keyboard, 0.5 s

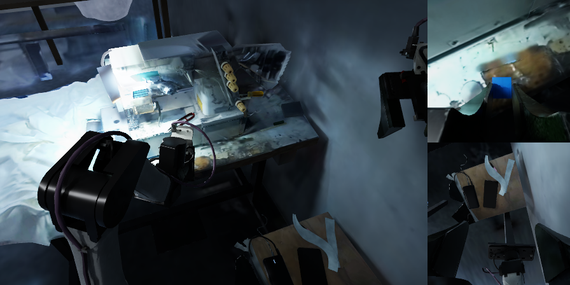R 373 358 389, 0 87 49, 100 -2 2, 87. L -88 645 535, 11 47 87, 99 0 -12, 24. Camera 664, 0 71 70, 100 0 0

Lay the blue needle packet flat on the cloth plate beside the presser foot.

L> r43 s8 i1 x10
